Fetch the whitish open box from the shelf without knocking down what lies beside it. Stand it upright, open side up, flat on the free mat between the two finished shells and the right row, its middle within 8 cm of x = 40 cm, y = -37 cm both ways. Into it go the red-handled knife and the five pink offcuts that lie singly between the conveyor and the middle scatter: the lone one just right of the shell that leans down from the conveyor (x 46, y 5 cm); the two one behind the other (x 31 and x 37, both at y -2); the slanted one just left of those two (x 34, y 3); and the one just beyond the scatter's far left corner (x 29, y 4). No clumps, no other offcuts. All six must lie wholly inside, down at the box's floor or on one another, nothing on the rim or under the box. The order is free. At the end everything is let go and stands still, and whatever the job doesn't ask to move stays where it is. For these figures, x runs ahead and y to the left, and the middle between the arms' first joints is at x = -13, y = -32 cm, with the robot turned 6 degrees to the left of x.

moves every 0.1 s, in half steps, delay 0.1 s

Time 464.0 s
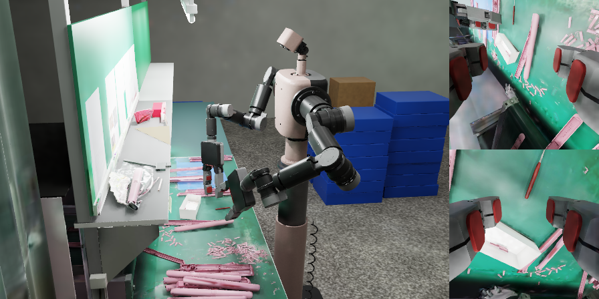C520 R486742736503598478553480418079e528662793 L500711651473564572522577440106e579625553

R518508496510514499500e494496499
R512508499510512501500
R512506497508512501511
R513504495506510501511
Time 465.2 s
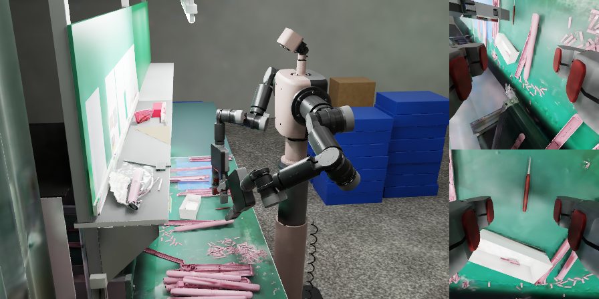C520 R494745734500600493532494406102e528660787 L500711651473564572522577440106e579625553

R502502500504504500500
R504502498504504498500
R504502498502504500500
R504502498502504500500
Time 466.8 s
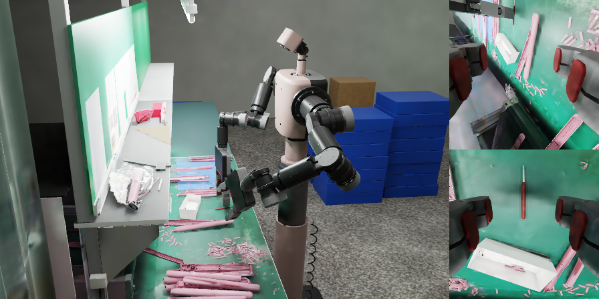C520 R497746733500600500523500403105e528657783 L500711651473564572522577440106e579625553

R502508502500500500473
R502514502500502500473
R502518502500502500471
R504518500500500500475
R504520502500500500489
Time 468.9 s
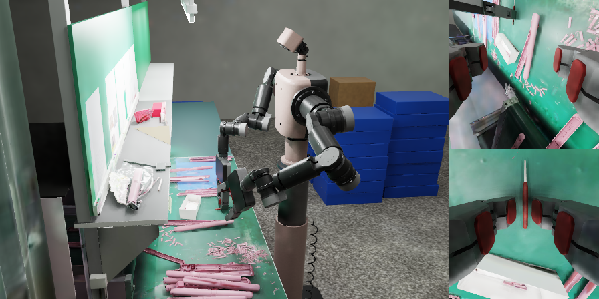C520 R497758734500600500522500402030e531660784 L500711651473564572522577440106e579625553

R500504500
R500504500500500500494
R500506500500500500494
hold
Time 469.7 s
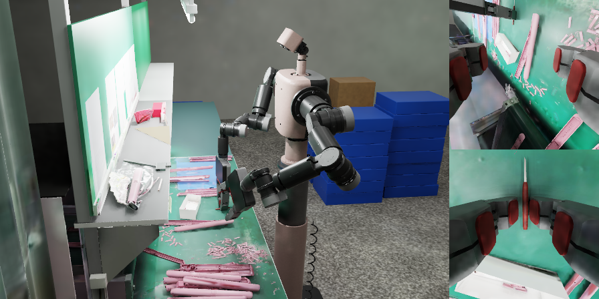C520 R497760734499600500522500402020e531660784 L500711651473564572522577440106e579625553

R504508498500500498493
R502506500500500500494
hold
hold
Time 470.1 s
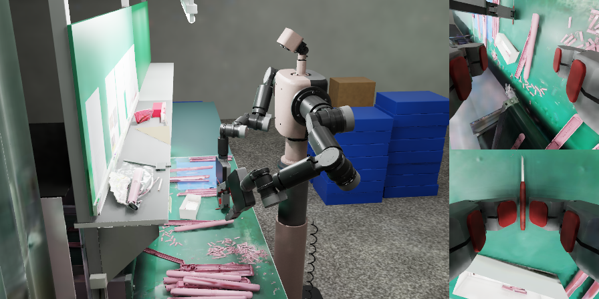C520 R497761734500600500522500402008e531660784 L500711651473564572522577440106e579625553

hold
hold
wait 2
R500488500
R498474500
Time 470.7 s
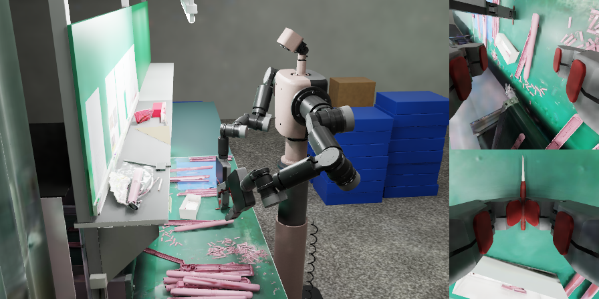C520 R497761734499600500522500402009e531661784 L500711651473564572522577440106e579625553

R498472500500498500500
R498480500
R492482499500494500500
R484480498500490500500
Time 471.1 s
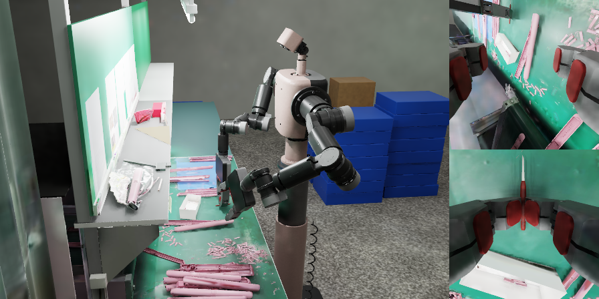C520 R497756734500600500523500403009e530660784 L500711651473564572522577440106e579625553

R482478498500488500500
R484480498500490500500
R482482498500490500500
R478482500500486500500
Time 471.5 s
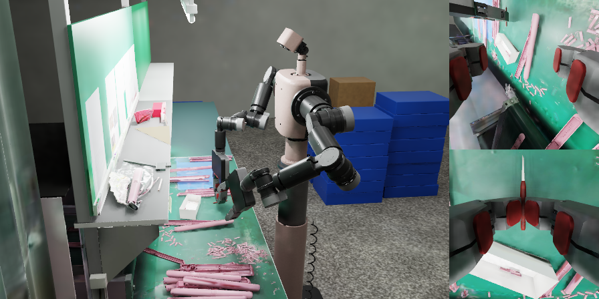C520 R494751734500600500531500405009e527656783 L500711651473564572522577440106e579625553

R476480500500486500500
R478480498500486500500
R484486498500490502500
R494496499
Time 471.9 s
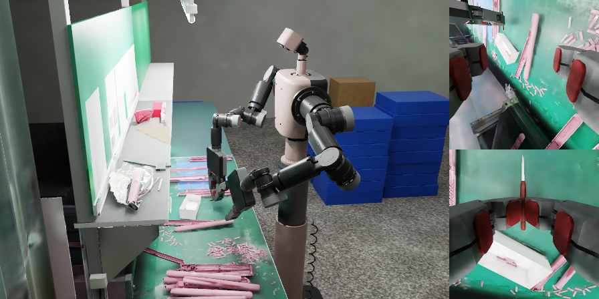C520 R489747734500600500541500409009e524652782 L500711651473564572522577440106e579625553

hold
hold
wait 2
R490492499500492500500
R480484500500484502500
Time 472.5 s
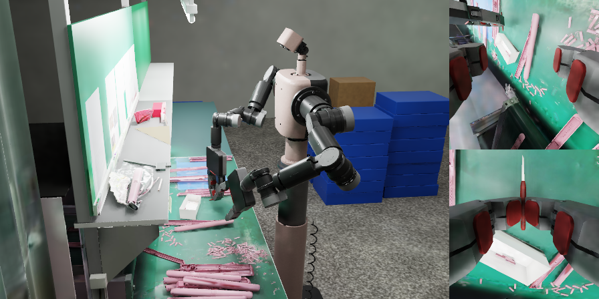C520 R489747733499600500541500409009e524651782 L500711651473564572522577440106e579625553

R476482500499482506500
R482486498500486504500
R482486498500484504500
R478484498499482506500
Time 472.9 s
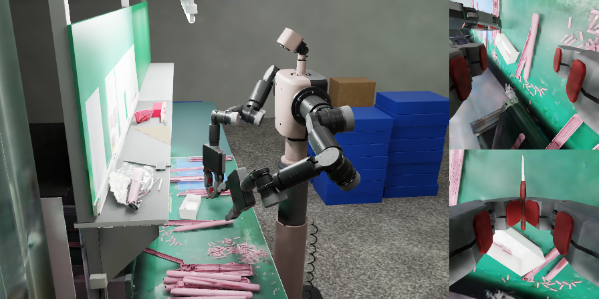C520 R484744733497600499554501416009e522649782 L500711651473564572522577440106e579625553

R478486498500482504500
R484490500500486502500
R482492500500486504500
R476492498499480506500
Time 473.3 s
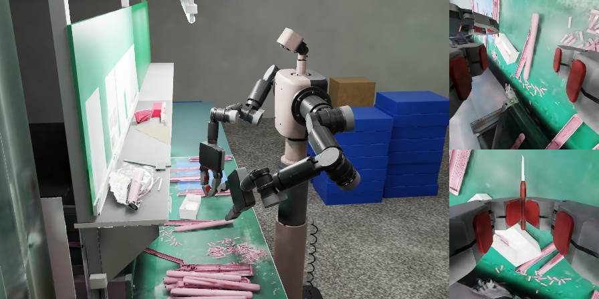C520 R481741733494600499563502422009e520647783 L500711651473564572522577440106e579625553

R474492497499478506500
R474496499499478506500
R472500499499478506500
R474502499500480504500
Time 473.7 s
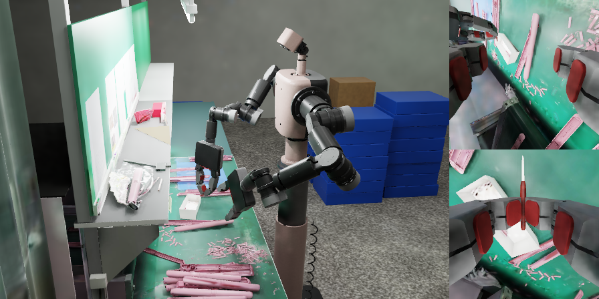C520 R475740732490599496576505435009e519646785 L500711651473564572522577440106e579625553

R476500498498480504500
R474500499497478506500
R474502499499480506500
R476502500500480504500e502500498
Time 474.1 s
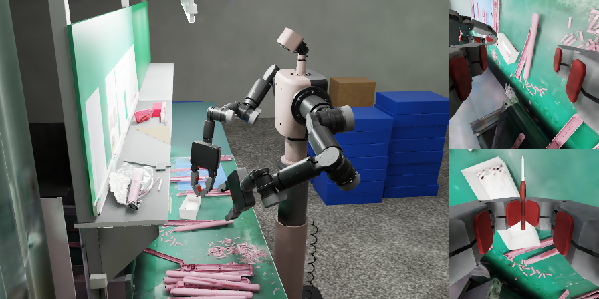C520 R469740731487599493586508449009e517646787 L500711651473564572522577440106e579625553

R474502499500478504500e502502500
R474502497499480506500
R476502498499480506500
R474502499499478506500
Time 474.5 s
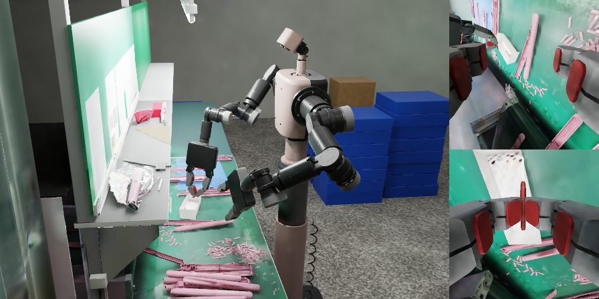C520 R464741731485598490593511464009e517646788 L500711651473564572522577440106e579625553

R474502499499478506500
R478506500500482504500
R480508500500486502500
R482508500500486504500
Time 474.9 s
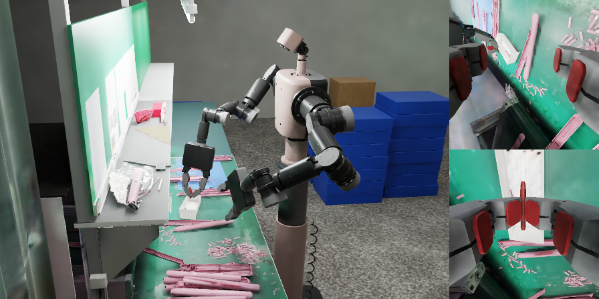C520 R459742731483598487597514479009e515645790 L500711651473564572522577440106e579625553

R490504501500492502500e506508499
R498508502e509508493
R502514498
R502514498
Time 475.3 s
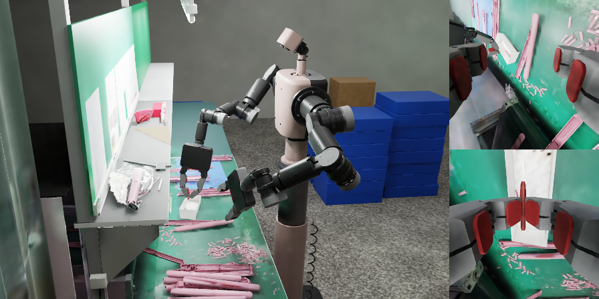C520 R456743731482597487597516483009e516645789 L500711651473564572522577440106e579625553

R500512500
R498512500
R498510500500498502500
R500506502
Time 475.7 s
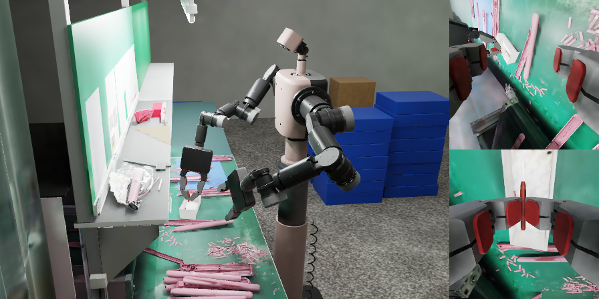C520 R456746731482597486597516484009e516646789 L500711651473564572522577440106e579625553

R502506500
R500508500
R500508500
R500506500
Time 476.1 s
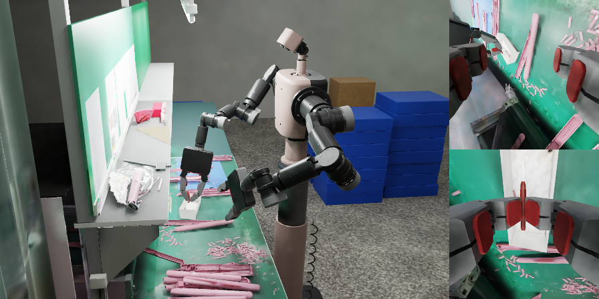C520 R456747731481597486597516484009e517647789 L500711651473564572522577440106e579625553

R500504500
R500506500
R500506500
R500504500
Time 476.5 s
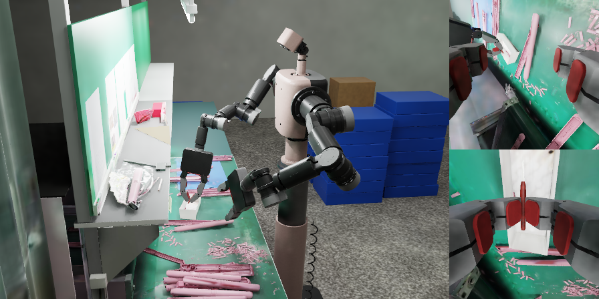C520 R456749731481597486597516484009e517647789 L500711651473564572522577440106e579625553

R500504500
R500504500
R500504500
R500504500
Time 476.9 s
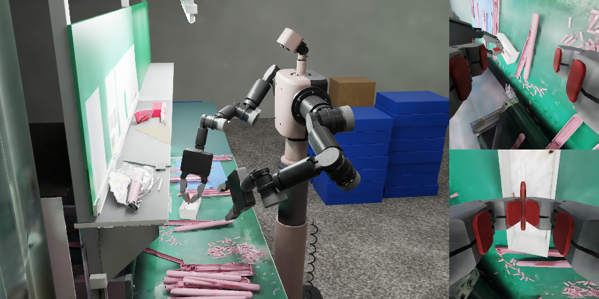C520 R456750731481597486597516484009e517647789 L500711651473564572522577440106e579625553

R500504500
R500506500
R500506500
hold
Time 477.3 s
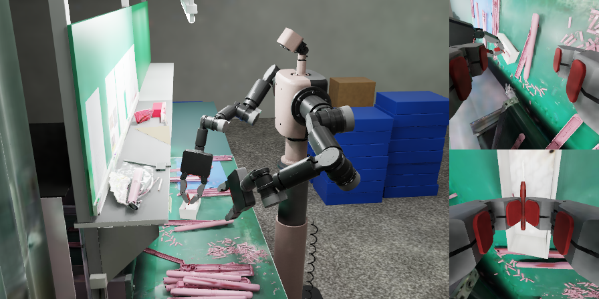C520 R456751731481597486597516484009e517647789 L500711651473564572522577440106e579625553

hold
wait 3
R500504500
R500508500
R502506500500500498514
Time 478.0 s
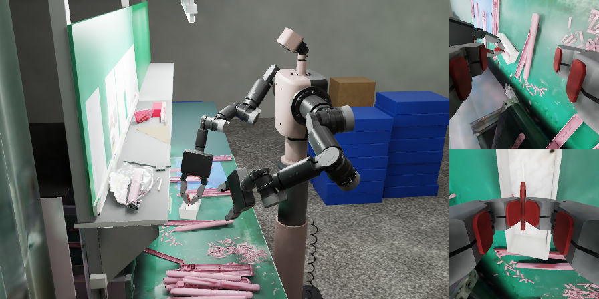C520 R456751731481597486597516484009e517647789 L500711651473564572522577440106e579625553

R502502500500500498514
hold
hold
hold
